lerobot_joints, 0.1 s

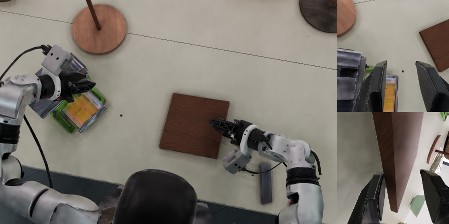R joints -48 -52 39 26 -62 -61 -4, 303 -75 48, 23 81 -53, 2 54 84, 38. L joints -29 76 6 1 -66 71 -42, 305 239 149, 52 -53 -67, -42 -84 35, 33. Camera 2 -30 1117, 28 7 -96, 25 -97 0
{"right_j1.pos": -48.2, "right_j2.pos": -52.1, "right_j3.pos": 38.8, "right_j4.pos": 25.6, "right_j5.pos": -61.7, "right_j6.pos": -61.4, "right_j7.pos": -4.3, "right_grip.pos": 46, "left_j1.pos": -28.8, "left_j2.pos": 75.9, "left_j3.pos": 5.8, "left_j4.pos": 1.0, "left_j5.pos": -66.1, "left_j6.pos": 70.6, "left_j7.pos": -41.7, "left_grip.pos": 40}

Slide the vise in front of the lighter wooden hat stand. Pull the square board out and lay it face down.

{"right_j1.pos": -48.7, "right_j2.pos": -52.6, "right_j3.pos": 39.9, "right_j4.pos": 24.6, "right_j5.pos": -61.9, "right_j6.pos": -60.4, "right_j7.pos": 0.2, "right_grip.pos": 54, "left_j1.pos": -43.7, "left_j2.pos": 58.7, "left_j3.pos": 7.0, "left_j4.pos": 0.7, "left_j5.pos": -80.8, "left_j6.pos": 89.8, "left_j7.pos": -11.0, "left_grip.pos": 41}
